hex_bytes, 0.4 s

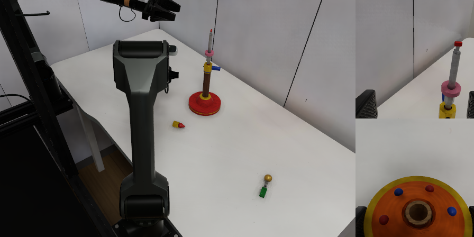R -77 568 816, 0 56 83, 100 3 -2, 65. L -10 375 878, 95 20 -22, -22 0 -97, 59. Camera 702, 0 69 72, 100 0 0

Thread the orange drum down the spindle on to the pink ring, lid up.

99F9066557CE83486374B80080080080080080067E
